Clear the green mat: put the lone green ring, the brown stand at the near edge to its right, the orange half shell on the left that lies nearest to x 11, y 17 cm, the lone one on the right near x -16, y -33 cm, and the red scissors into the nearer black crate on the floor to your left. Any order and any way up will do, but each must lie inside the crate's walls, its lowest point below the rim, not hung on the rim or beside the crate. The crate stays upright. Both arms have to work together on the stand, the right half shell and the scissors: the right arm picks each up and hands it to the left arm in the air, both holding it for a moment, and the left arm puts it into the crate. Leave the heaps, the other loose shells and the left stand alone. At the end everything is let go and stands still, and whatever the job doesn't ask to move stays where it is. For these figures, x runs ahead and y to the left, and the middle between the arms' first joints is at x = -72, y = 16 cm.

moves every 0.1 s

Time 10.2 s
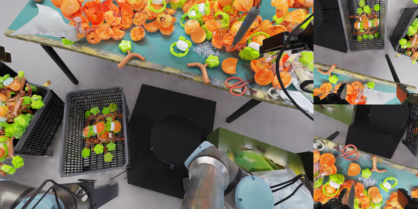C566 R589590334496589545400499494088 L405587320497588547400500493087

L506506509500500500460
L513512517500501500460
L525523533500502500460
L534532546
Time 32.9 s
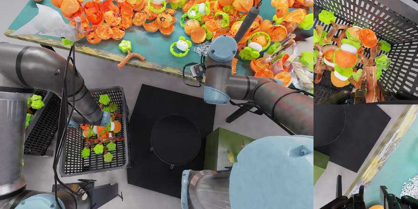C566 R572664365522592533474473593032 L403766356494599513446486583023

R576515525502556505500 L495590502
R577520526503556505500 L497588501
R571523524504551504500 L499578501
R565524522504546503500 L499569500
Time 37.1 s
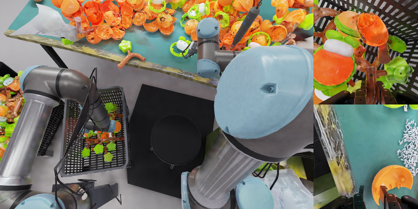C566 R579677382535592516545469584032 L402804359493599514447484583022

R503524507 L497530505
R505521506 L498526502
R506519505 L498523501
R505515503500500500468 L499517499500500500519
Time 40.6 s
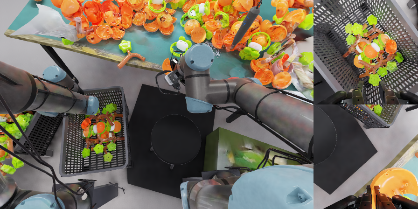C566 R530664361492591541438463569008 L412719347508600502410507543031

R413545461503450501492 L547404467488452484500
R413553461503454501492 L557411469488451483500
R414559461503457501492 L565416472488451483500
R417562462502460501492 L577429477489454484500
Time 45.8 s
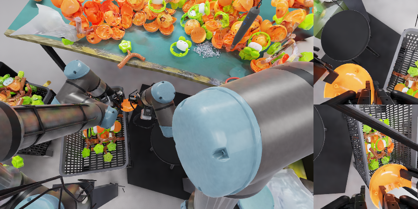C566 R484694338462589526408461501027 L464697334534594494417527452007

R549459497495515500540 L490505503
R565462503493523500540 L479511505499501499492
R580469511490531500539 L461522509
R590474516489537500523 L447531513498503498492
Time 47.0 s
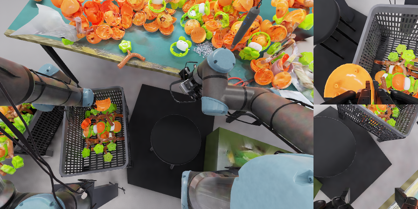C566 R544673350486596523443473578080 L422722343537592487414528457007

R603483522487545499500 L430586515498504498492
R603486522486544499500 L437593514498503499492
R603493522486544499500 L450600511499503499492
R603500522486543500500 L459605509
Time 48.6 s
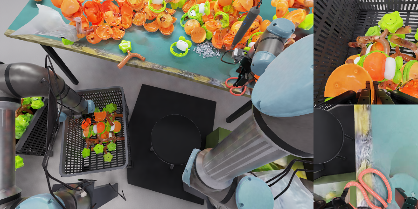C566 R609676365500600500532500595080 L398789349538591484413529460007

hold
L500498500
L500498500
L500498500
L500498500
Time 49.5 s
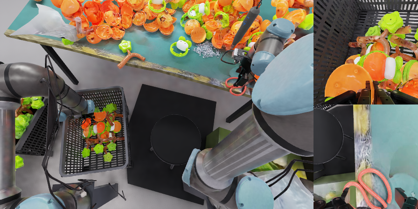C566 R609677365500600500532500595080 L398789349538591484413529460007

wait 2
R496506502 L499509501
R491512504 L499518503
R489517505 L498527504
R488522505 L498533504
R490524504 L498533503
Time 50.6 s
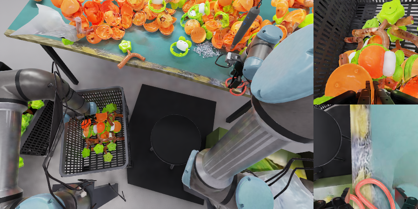C566 R606685367500600500532500595080 L398799351538591484413529460007

R498511500 L500513499499500500518
R499507499 L500508499499500500518
R499504499 L500505498499500500518
R499503499 L500503499500500500509
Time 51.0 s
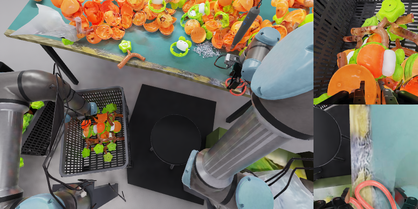C566 R605687367500600500532500595080 L398802351538591484413529460025

R499502500 L500502499
L500502499
hold
hold
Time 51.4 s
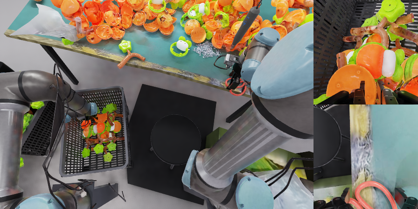C566 R605687367500600500532500595080 L398803351538591484413529460025

R500501500
R500502500
hold
hold
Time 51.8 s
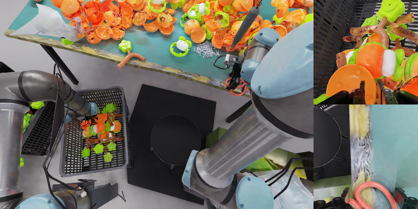C566 R605688367500600500532500595080 L398803351538591484413529460025

R500501500500500500460
R500501500500500500460
R500500500500500500460
hold
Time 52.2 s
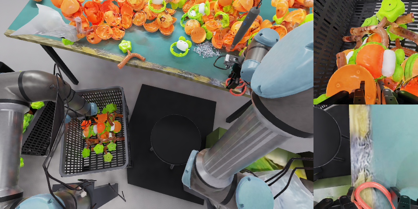C566 R605688367500600500532500595066 L397803351538591484413529460025

R500500500500500500460
R500500500500500500460
R500500500500500500460
R500500500500500500460
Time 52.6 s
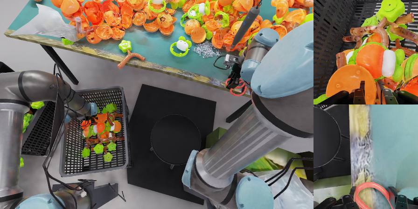C566 R605688367500600500532500595059 L397803350538591484413529460025

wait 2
R491497493 L497490502
R482493486 L493481504
R472484479 L489467505
R466474475 L487456505
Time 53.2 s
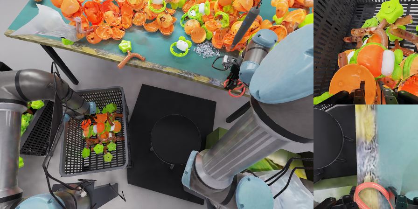C566 R603688365500600500532500595059 L397800351538591484413529460025

R459459474500494500490 L489442503499498500500
R454446473500489500490 L493431500499496500500
R448454475501476500490 L497420497498495501500
R442466477501464500490 L501412494498493501500
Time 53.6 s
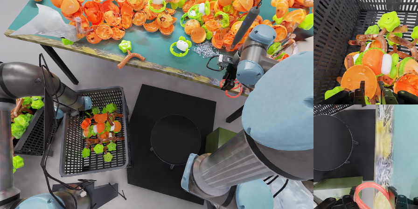C566 R591677358500600500524500597059 L394783352538591484414529458025

R438480479502454500490 L503407492498493501500
R436489480502448500490 L505404491498492501500
R435495480502445500490 L508403490498490501500
R434497481502443501490 L511403489497489501500
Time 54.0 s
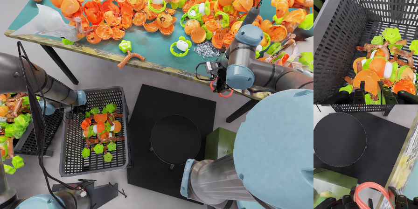C566 R576673353499600501483499599059 L395760350538591485417527452025

R434498481502443501490 L516404487496486502516
R434498481502442501490 L519405486496484502516
R433499481503442501490 L524406485495480503516
R433499481503442501490 L528407484494478503516
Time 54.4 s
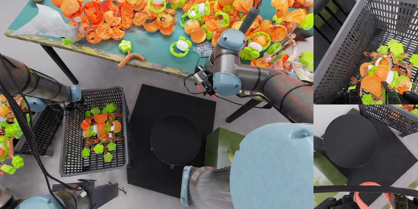C566 R560673348498600502440497580059 L399737347539591487423524440040

R430502480503443501490 L533409482493474504500
R427505480503443500490 L536411481493472504500
R421510478503443500490 L541413479492469504500
R417515477503442500490 L544415478491467504500
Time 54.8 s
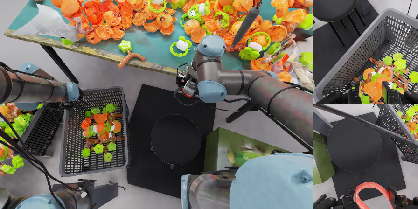C566 R542674343496600503410495543059 L407716343538592490438517423041

R410523474502443500490 L550419479491466504500
R405528472502443501490 L555422480491465505500
R401534471502445501490 L563430482491466505500
R399538471502447501490 L570437485491467505500
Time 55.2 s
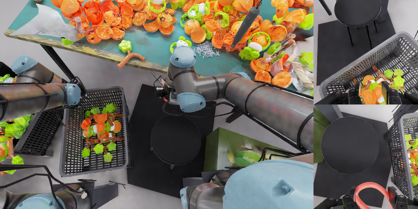C566 R520681336494600502400495497059 L420697338537593494462509408041

R399540471502450501490 L576449489492470504500
R399542471502451500490 L580459492493473503500
R407539473502456500490 L576471496495478503500
R415536476502460500490 L570480499496482502500
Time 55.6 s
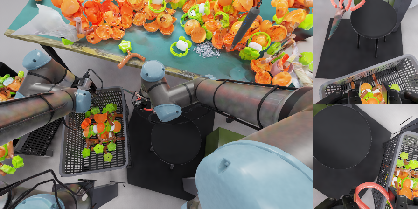C566 R497690329493600501410494458059 L439686336535594497484502401041

R432529481501469500490 L556488500497487502500
R447523485501475500490 L545493501498490501500
R465515490501484500490 L530497501499494501500
R479509494500490500490 L518498501499497500500
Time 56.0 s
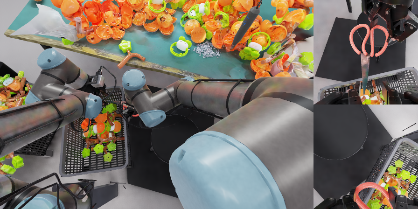C566 R483696325493600500421495438059 L450684337534594498493500400041

R489504497500495500490 L510499500
R494502500 L505500500
R497500500 L503500501
L502500501
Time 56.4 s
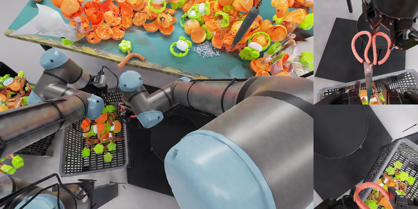C566 R481697324494600500423495436059 L452683337534594498494500400041

hold
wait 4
L506508499500499500500
L513516499499498499500
L518522499
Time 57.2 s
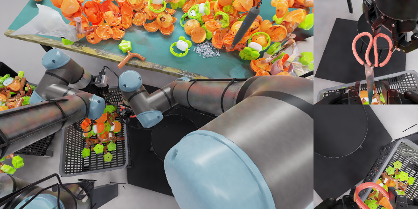C566 R481697324494600500423495436059 L453685337535594498495500400041

L520527498499498498500
L519528498
L516528498
L513526498
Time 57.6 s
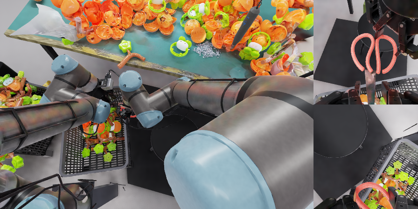C566 R481697324494600500423495436059 L458691337536593498496499400041

L511524498
L508518498500500500460
L505513498500500500460
L503508499500500500460
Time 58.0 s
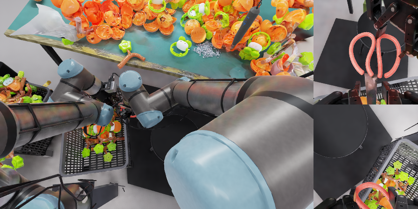C566 R481697324494600500423495436059 L460696337536593498496499400034

L501504499
L500502499500500500473
L500501499499500500478
L499501499499500500478
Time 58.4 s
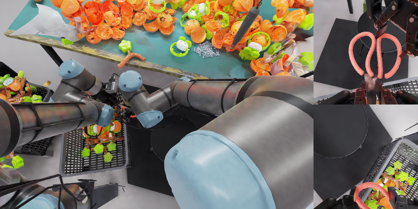C566 R481697324494600500423495436059 L461697337536593498496499400022

L499501499499500500478
R500499501500500501520
R500498501500500501520
R500498501501500501520
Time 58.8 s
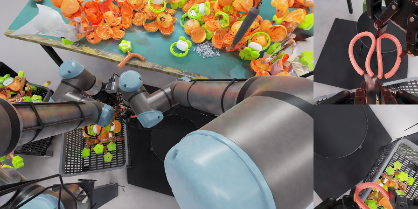C566 R481697324493600499423494436061 L460697336536593497496498400022

R500498501501500500520
R501492501500500500516
R502486499
R504474500
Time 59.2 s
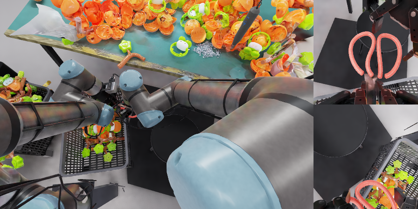C566 R481695325493600500423494436078 L460697336536593497496498400022

R505464503
R511459511500498499461 L491505498501504499490
R516456519500497499461 L482511495501509499490
R524460533500496499461 L466521490500516499490
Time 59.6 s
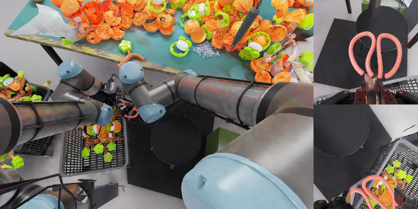C566 R483686327493600500424495435071 L459698336537593496493499400022

R530463544500495498490 L452531485500523498490
R535468553500494498476 L438541481499530498490
R539470559500493498491 L427547478499535497490
R541472562500493498500 L421552476499538497490
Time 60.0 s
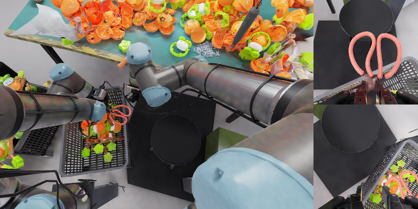C566 R491677339494600500427496432040 L445707332536592488471498404022

R542473564500493498500 L416555475499540497490
R542473564500493498500 L416560474499539497490
R543474564500493498500 L417564475499539497490
R543476564500492498500 L422570476499536497490
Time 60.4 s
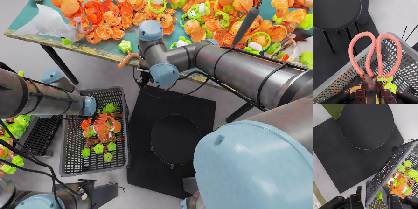C566 R500670355496600500431497428040 L425720326532592476442499419022

R543477565500492498500 L427576477499534497490
R543481566500492498500 L436583479499530498490
R544485566499493498500 L443589481499527498490
R544491567499493498500 L453595485499522498490
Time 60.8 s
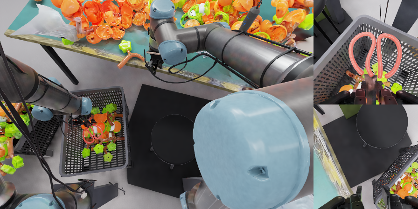C566 R510665371497600500436498423040 L409740321527591468423500437022

R545496567499494498500 L461600487499518499490
R544503567499494498500 L471603490499513499490
R544508567500494498500 L480606492500509500490
R541514562500494498500 L487606494500506500490
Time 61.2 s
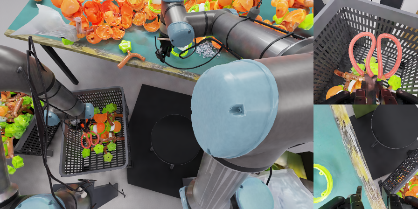C566 R519664385498600500439499421040 L402760319523590464416500446022

R538517558500495498500 L493605496500503500490
R533519549499496499500 L496596497
R529519542499497499500 L498587497
R522517532 L499569497
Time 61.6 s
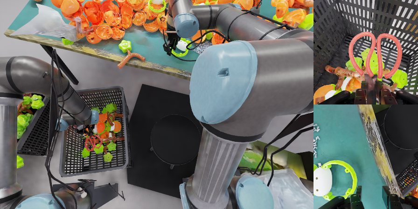C566 R527667399499600501443500418040 L400784319523590464415500448022

R517514525 L499554498
R511511516 L499536498
R507508509 L499522499
R504505504 L500512499
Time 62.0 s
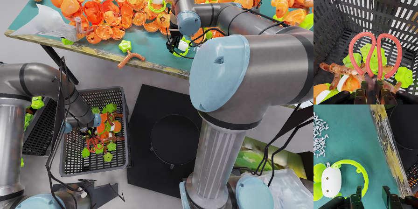C566 R531670405500600500443500418040 L400797318523590463415501448022

R503504502 L500506499
R502503500 L500503499
R501503500 L500502499
R501503499
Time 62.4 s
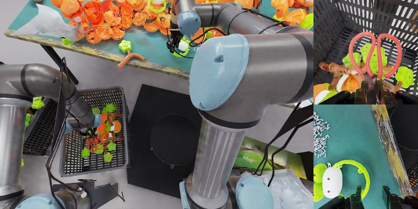C566 R532671405500600500443500418040 L400798318523590463414500448022

R500502499
hold
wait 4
R503508500500499500500 L499508500
R507517501 L498517500
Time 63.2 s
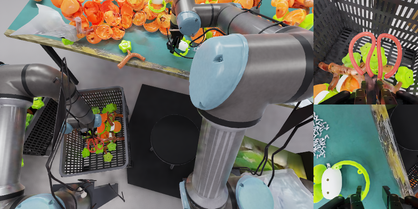C566 R532671405500600500443500418040 L400798318522590463414500448022

R508524501 L497525499
R509529501 L496530499
R507529501 L496530499
R504527500 L497529499
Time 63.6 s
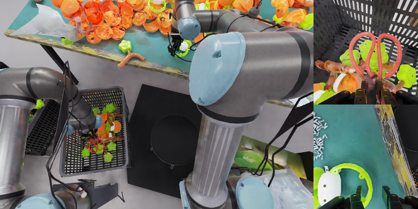C566 R534678405500600500444500417040 L399805318522590463414500448022

R503521500500499500460 L498525499
R502515500500499500460 L499522500
R501509500500499500460 L499516500500501500514
R501505500 L499511500500501500514
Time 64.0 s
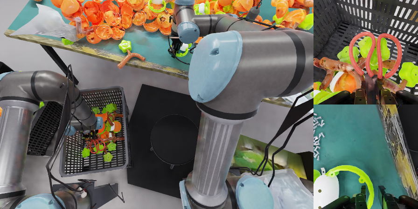C566 R534681405500600500445500417025 L399810318522590463414500448022

R501503500500500500475 L499507500500501500514
R501501500500500500490 L499504500500500500514
R501501500500500500492 L500502500500500500510
R500500500500500500492
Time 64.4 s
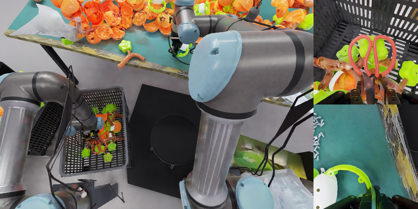C566 R534682405500600500445500417008 L399811318522590463414500449036

R500500500500500500492
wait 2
R500488498 L497488504
R500477497 L495477508
R500462495 L493459512
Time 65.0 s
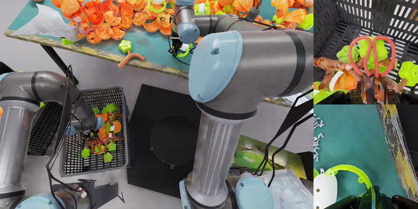C566 R534682405500600499445499417008 L399811318522590463414500449036

R500449494 L492445516
R497436492 L494427513
R495426489 L497413510
R473437475502499500493 L500401507
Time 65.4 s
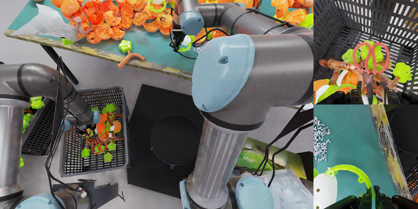C566 R534670403500600499445499417008 L397797321522590463414500449036

R451451462502497500493 L502393504
R431468450503495500493 L502389503
R419483441503494499493 L502387502
R412491437503494499493 L498387501502501500500
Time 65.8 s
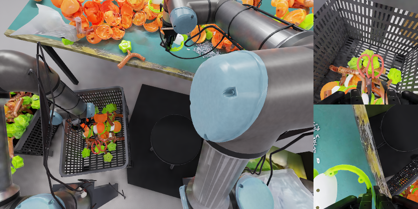C566 R520659392500600501447501415008 L397768323522590463414500449036

R409495435504494499493 L494387501503502501500
R407498434504494500493 L487388500505503501540
R407499433504494500493 L480389500506504502540
R406501433504493500493 L471390499508505502540
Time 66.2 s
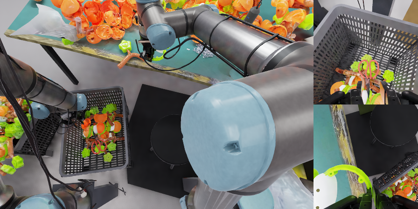C566 R498659377501600504452504412007 L395741323521592466413501451042

R406503433503493500493 L465392499509506503540
R407509434503493500493 L457395499511507503537
R408516435503493500493 L451398499512507504522
R411527436504493500493 L445401498513508504512
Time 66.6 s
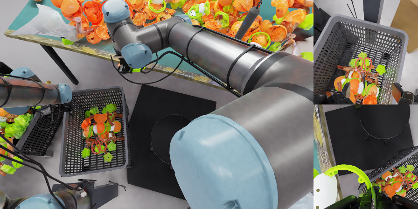C566 R476661361500600506457506410007 L385716323517595473410503456080

R413538438504493500493 L441403498514509505512
R417549440504493500493 L438404498515509505500
R421558443504492499493 L436405498515510505500
R425566446504492499493 L435405499516510505500
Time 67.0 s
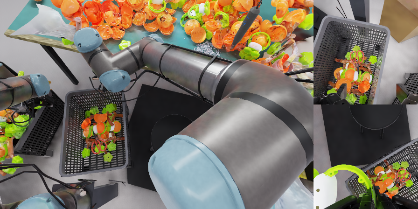C566 R457671347500600510462509408007 L371693323511598483407504463087

R428572448503492499493 L435405499516510505500
R431576449503492500493 L435405499515510505500
R432578450503493500493 L436406499515509505500
R432578451504493500493 L442414499514509505500
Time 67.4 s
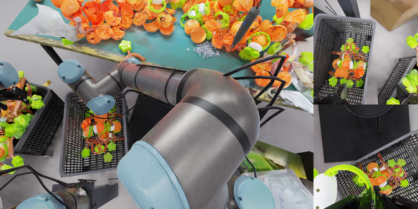C566 R440689335500599512468512406007 L356671323506600495404505471087

R432578452504493500493 L447422499513508504500
R433579452504492500493 L458437498510506504500
R434580453504492500493 L467450499508505503500
R437584455503493500493 L478467499506503502500
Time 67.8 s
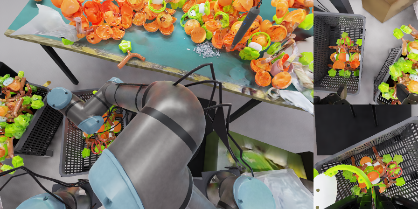C566 R426706325500599515473514405007 L345657323503600503403504476087

R440587457503493500493 L487479499504502501500
R445592460503494500493 L493488500
R450596463503494500493 L497493500
R457601468502495500493 L498496500
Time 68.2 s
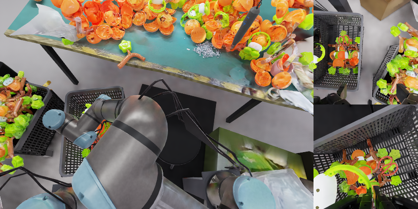C566 R411730314499598517479517404007 L342652322503600506402504478087

R463604472502496500493 L499497500
R471607478502497500493 L499498500
R477609482
R485610487
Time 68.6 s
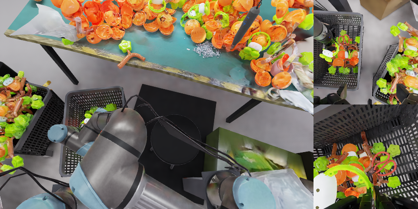C566 R404756308499598519482518403007 L342651322503600506402504478087

R490610490
R494602493
R497593495
R498574496
